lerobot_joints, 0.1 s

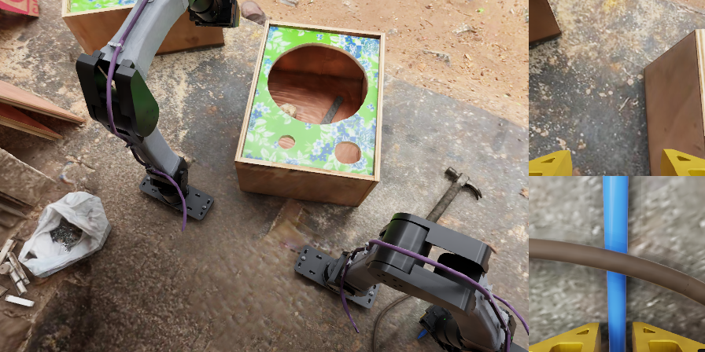R joints -94 91 43 -40 -8 -69, 4 -473 13, 13 -5 -99, -43 -90 -1, 11. L joints 7 88 92 -61 2 -11, 378 274 264, 54 4 -84, 27 -95 13, 40. Camera -166 -124 866, 35 18 -92, 46 -89 0
{"right_j1.pos": -94.1, "right_j2.pos": 90.7, "right_j3.pos": 43.1, "right_j4.pos": -40.1, "right_j5.pos": -7.8, "right_j6.pos": -68.5, "right_grip.pos": 12, "left_j1.pos": 7.1, "left_j2.pos": 87.8, "left_j3.pos": 91.5, "left_j4.pos": -60.7, "left_j5.pos": 1.7, "left_j6.pos": -11.3, "left_grip.pos": 43}

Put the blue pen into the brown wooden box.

{"right_j1.pos": -94.1, "right_j2.pos": 90.7, "right_j3.pos": 43.1, "right_j4.pos": -40.1, "right_j5.pos": -7.8, "right_j6.pos": -68.5, "right_grip.pos": 11, "left_j1.pos": 6.9, "left_j2.pos": 87.8, "left_j3.pos": 91.2, "left_j4.pos": -60.8, "left_j5.pos": 1.0, "left_j6.pos": -11.6, "left_grip.pos": 43}
